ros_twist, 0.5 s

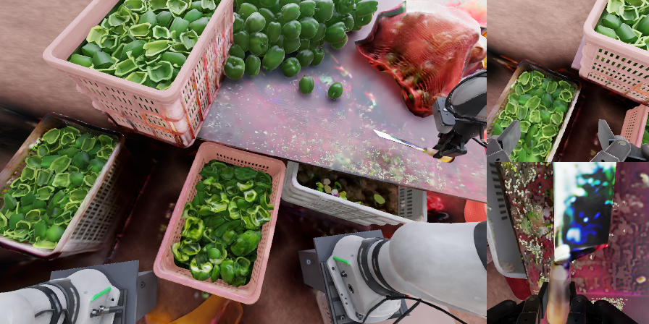R 298 -740 99, -24 -10 -97, 88 -44 -17, 28. L 346 442 399, 48 1 -88, 1 -100 -1, 89. Camera 87 -8 702, 36 -10 -93, -12 -99 6

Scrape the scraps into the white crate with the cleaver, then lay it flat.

right_twist: {linear: {x: -0.001, y: 0.000, z: 0.001}, angular: {x: 0.00, y: 0.00, z: 0.00}}
right_gripper: {position: 0.000}
left_twist: {linear: {x: 0.000, y: 0.000, z: 0.000}, angular: {x: 0.00, y: 0.00, z: 0.00}}
left_gripper: {position: 0.089}
